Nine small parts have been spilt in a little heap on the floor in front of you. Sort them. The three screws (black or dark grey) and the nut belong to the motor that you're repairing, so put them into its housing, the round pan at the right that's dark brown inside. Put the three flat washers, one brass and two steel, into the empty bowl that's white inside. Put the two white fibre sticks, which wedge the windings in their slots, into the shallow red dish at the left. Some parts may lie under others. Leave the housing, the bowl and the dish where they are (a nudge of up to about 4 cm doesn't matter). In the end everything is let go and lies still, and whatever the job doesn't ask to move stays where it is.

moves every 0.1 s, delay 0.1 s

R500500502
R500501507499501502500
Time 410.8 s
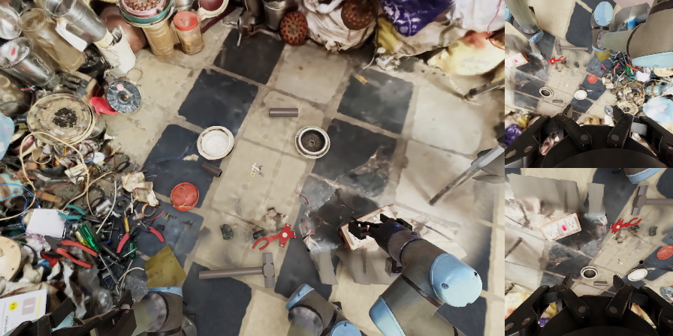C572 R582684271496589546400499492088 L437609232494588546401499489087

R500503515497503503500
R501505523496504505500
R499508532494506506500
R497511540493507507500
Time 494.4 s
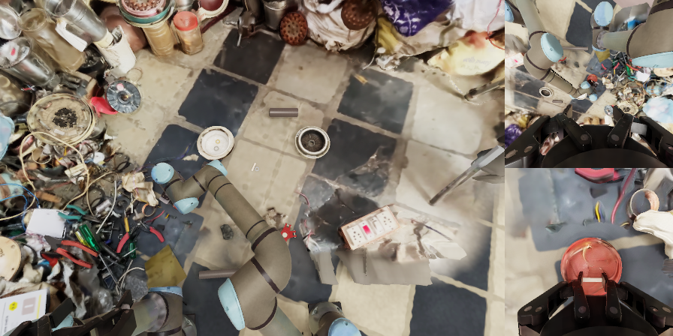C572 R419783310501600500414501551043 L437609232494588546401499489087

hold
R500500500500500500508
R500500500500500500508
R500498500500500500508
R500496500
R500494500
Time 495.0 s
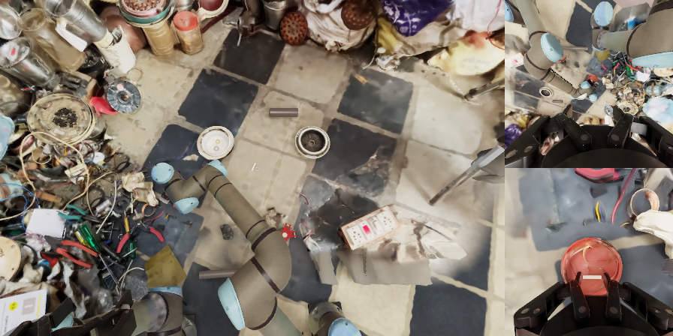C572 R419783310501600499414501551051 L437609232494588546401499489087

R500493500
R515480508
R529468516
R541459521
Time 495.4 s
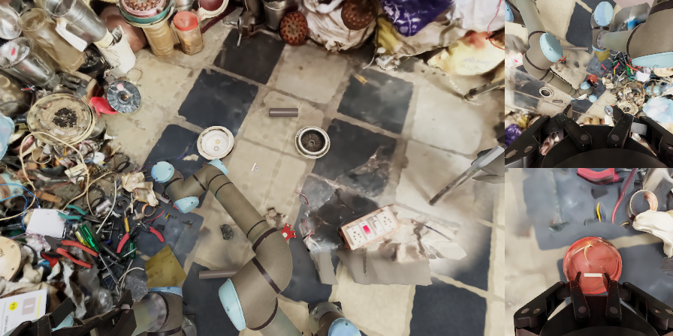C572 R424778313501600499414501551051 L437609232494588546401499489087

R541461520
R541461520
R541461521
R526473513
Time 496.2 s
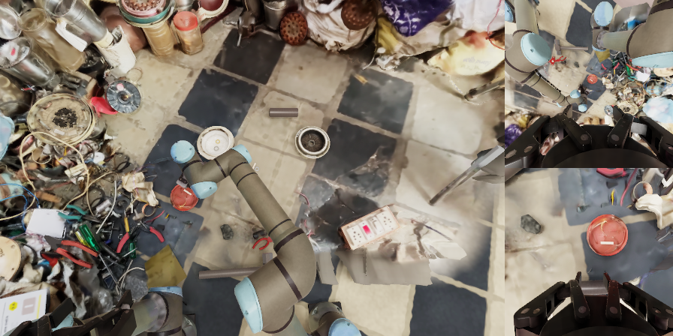C572 R442762322501600499414501551051 L437609232494588546401499489087

R499498500
R499498500
R499498500
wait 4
R508502506500499500500
R529509521500497500500
R559520541500493500500
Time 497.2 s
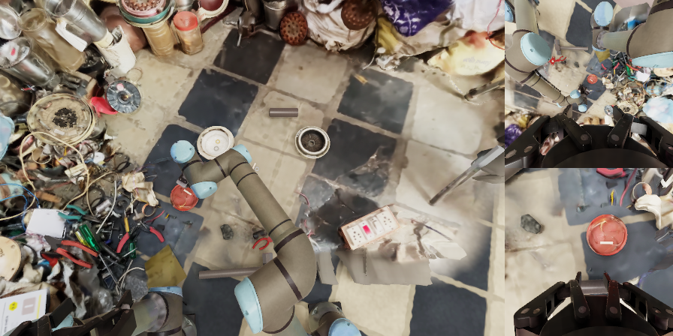C572 R444762324500600500413500550051 L437609232494588546401499489087

R586529555500490500500
R604534559500488500500
R611535554500488500500
R607532544500489500500
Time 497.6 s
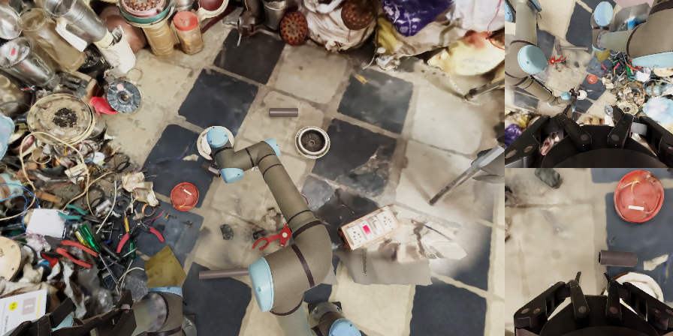C572 R478773344500600500407500537051 L437609232494588546401499489087

R590526531500491500500
R560517518500494500500
R528509507
R508503501
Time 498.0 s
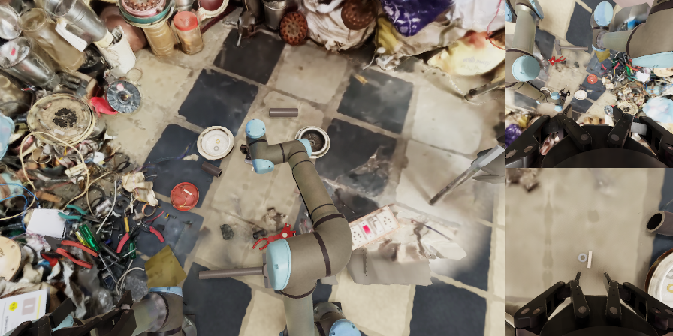C572 R502780353500600501404500529051 L437609232494588546401499489087

R502501499
hold
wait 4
R499503497499502500466
R498505495499503500466
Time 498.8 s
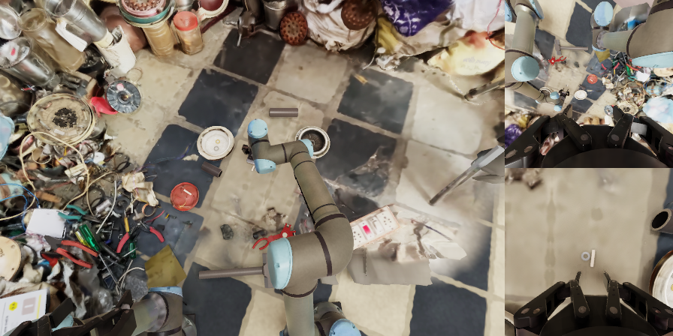C572 R503780353500600500404500529049 L437609232494588546401499489087

R498506493500504500467
R497506493500503500484
R497504494
R497503496500502500500
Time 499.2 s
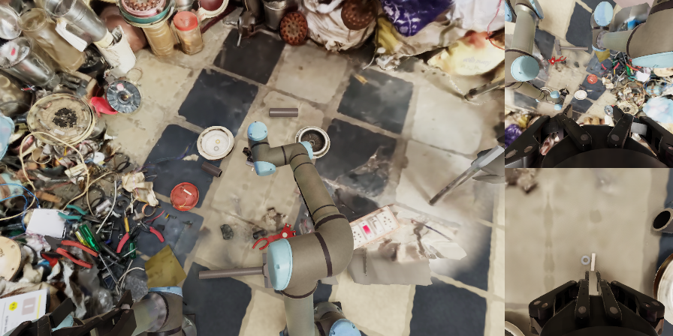C572 R502782351500600500406500534016 L437609232494588546401499489087

R497504495
R497503496500502500500
R498503496
R498502497500502500500
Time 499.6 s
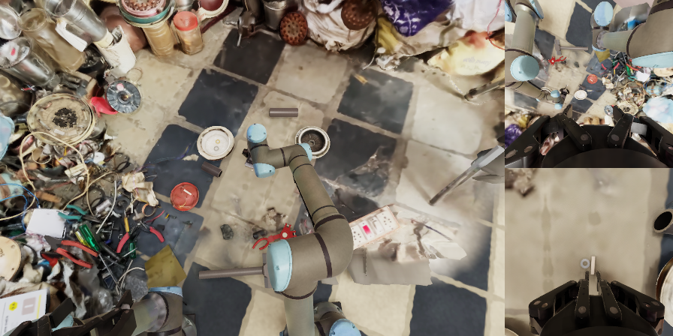C572 R502783349500600500406500535016 L437609232494588546401499489087

R498502497
R498502498
R499502499
R499503500
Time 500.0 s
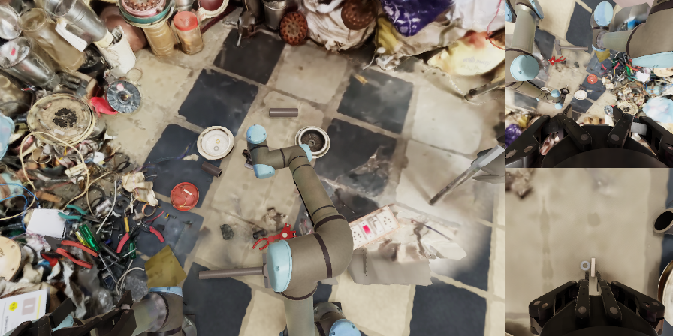C572 R502784348500600500407500536016 L437609232494588546401499489087

R499503500
R499504500
R499505500
R499505500
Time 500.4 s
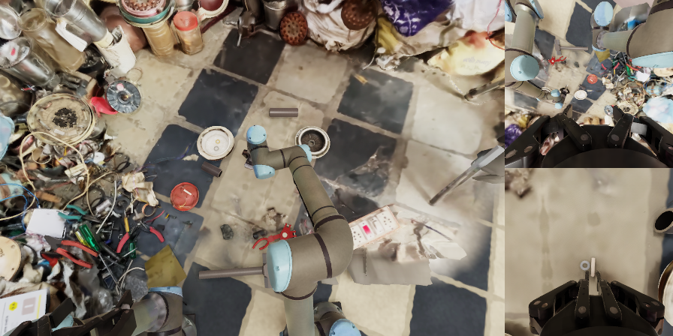C572 R502784348500600500407500536016 L437609232494588546401499489087

R499505499
R499505500
R499506499
R499506500
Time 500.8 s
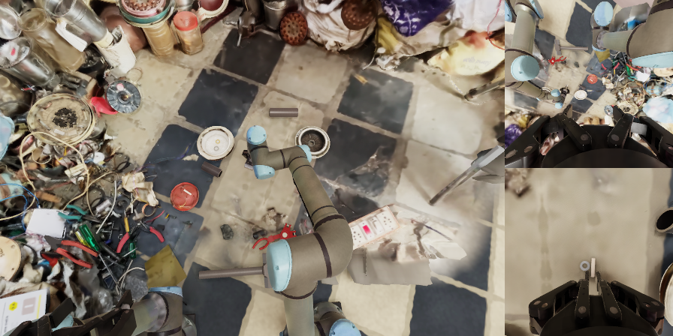C572 R502786348500600500407500536016 L437609232494588546401499489087

R499504500
R499504499
R499502500
R499502500
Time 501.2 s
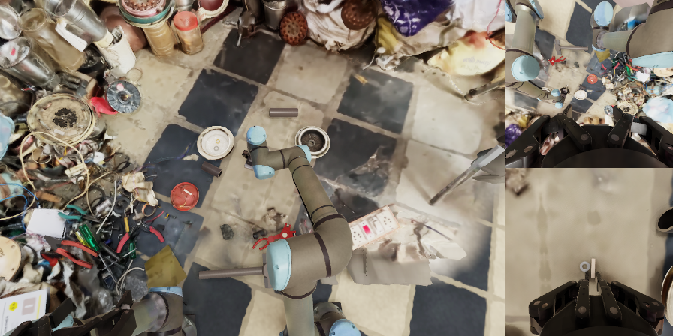C572 R502786348500600500407500536016 L437609232494588546401499489087

R499502500
hold
hold
hold
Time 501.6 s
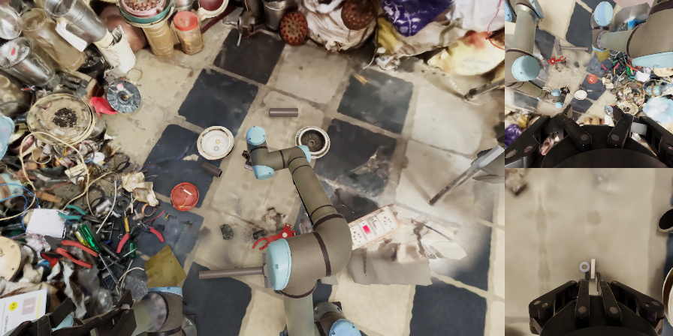C572 R501787348500600500407500536016 L437609232494588546401499489087

hold
R500500500500500500489
R500500500500500500489
R500500500500500500490
hold
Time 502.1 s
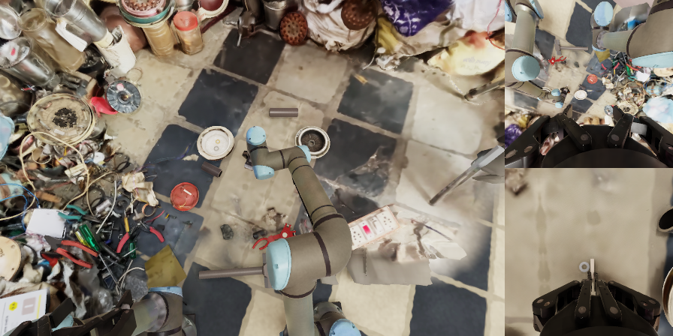C572 R501787348500600500407500536007 L437609232494588546401499489087

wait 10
R500493500
R500486500
R491474496
R483465492
R476461489
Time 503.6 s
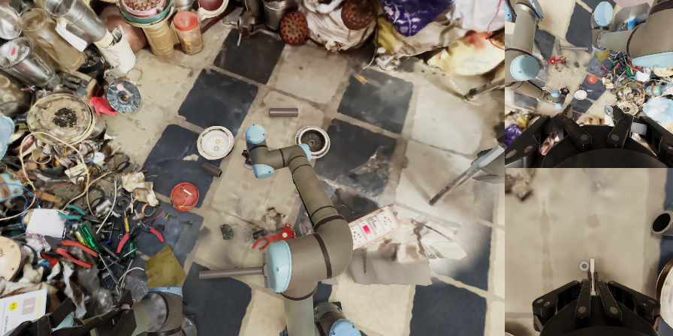C572 R499780347500600499407500536007 L437609232494588546401499489087

R477461489
R485474493
R493487497
R500497500
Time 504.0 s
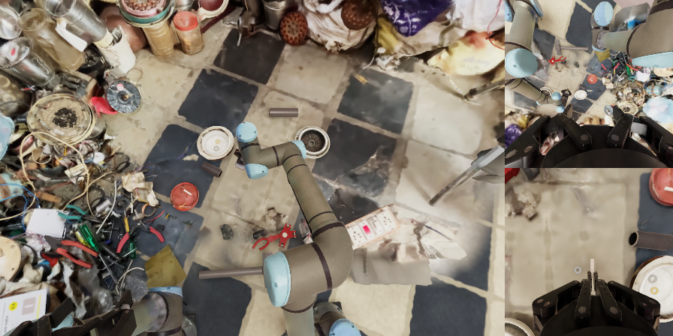C572 R493771344500600499407500536007 L437609232494588546401499489087

R500498500
R500498500
R500498500
hold
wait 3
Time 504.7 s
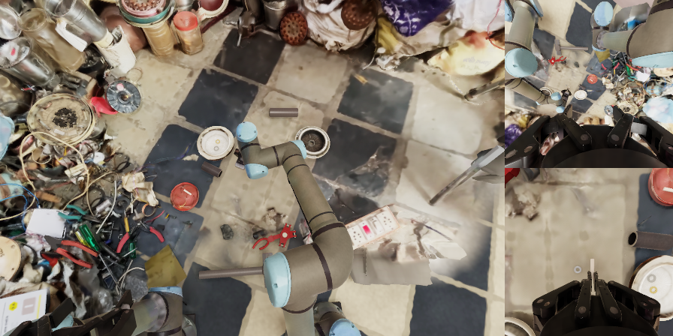C572 R493770344500600500407500536007 L437609232494588546401499489087

hold
R483500496
R437499484
R379499463
R403502468
R388503451
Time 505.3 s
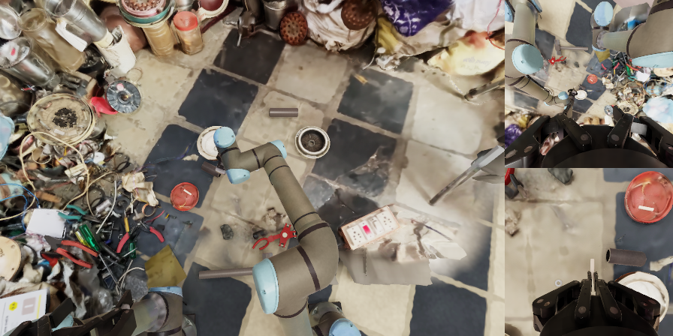C572 R461769334500600500407500536007 L437609232494588546401499489087

R378504434
R390503440
R417504443
R446503459
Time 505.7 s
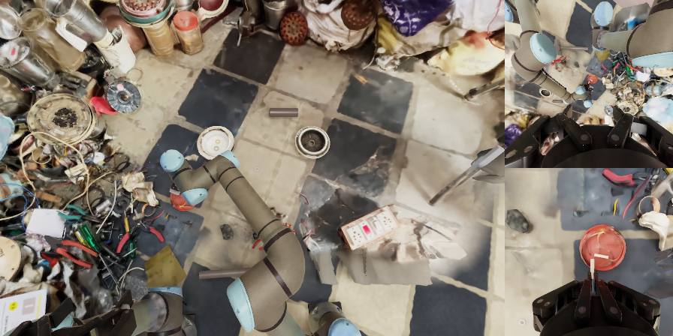C572 R429770316500600500407500537007 L437609232494588546401499489087

R453503465
R489503491
R500503500
R500503500
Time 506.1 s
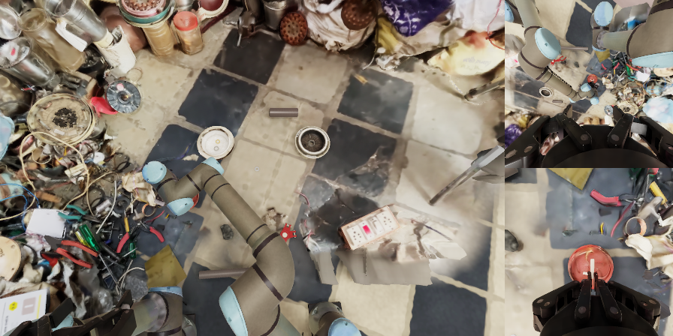C572 R417770307500600500407500536007 L437609232494588546401499489087

R500502500
R500502500
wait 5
R500514501
R501539501
R502550500
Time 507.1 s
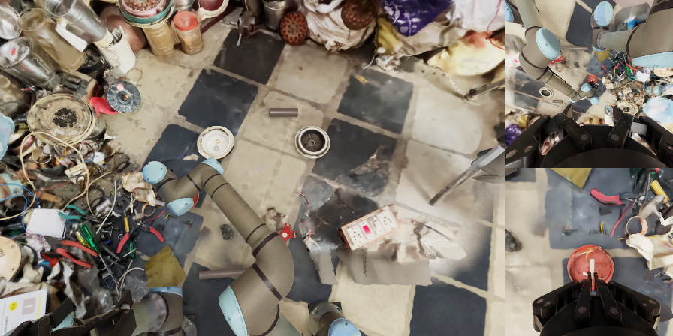C572 R417775307500600500407500536007 L437609232494588546401499489087

R502534499
R501511500
hold
hold
